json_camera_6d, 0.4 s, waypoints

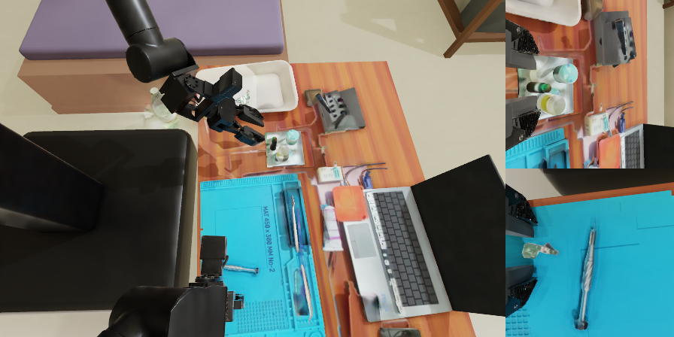R -75 325 619, 1 39 92, 100 1 -1, 34. L 24 -109 714, 76 23 61, 3 92 -39, 33. Camera 714, 0 -39 -92
{"right": {"position": [-0.075, 0.325, 0.619], "rotation": [0.009, -0.919, 0.394, 1.000, 0.005, -0.009], "gripper": 0.034}, "left": {"position": [0.024, -0.109, 0.714], "rotation": [0.650, -0.319, -0.690, 0.032, 0.918, -0.394], "gripper": 0.033}}

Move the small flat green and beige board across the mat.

{"right": {"position": [-0.076, 0.327, 0.623], "rotation": [0.006, -0.919, 0.395, 1.000, 0.003, -0.007], "gripper": 0.035}, "left": {"position": [0.008, -0.119, 0.711], "rotation": [0.652, -0.315, -0.690, 0.029, 0.920, -0.392], "gripper": 0.034}}
